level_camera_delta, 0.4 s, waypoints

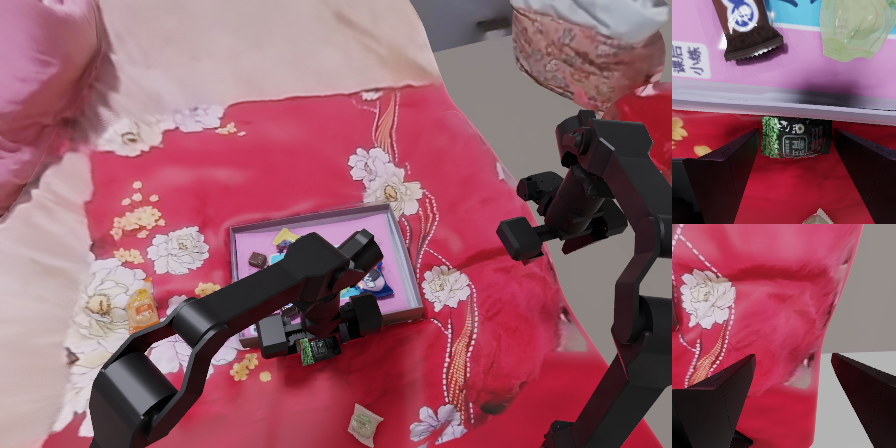R 336 694 434, 0 100 -3, 96 1 29, 69. L -26 789 321, -3 100 -3, 97 3 26, 67. Camera 803, 0 82 58, 100 0 0

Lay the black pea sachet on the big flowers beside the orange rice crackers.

R500500500500500500501 L500500500500501499493
